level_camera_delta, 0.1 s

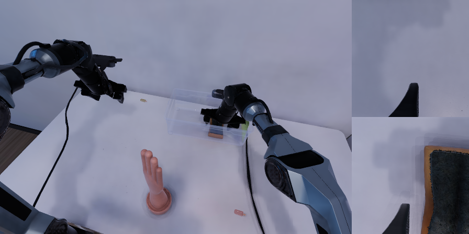R 166 567 476, -7 96 27, 97 12 -20, 80. L -228 427 479, 5 94 34, 99 0 -15, 81. Camera 603, 0 74 67, 100 0 0

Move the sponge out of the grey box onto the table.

R499503504503500499499 L500500500500500500499
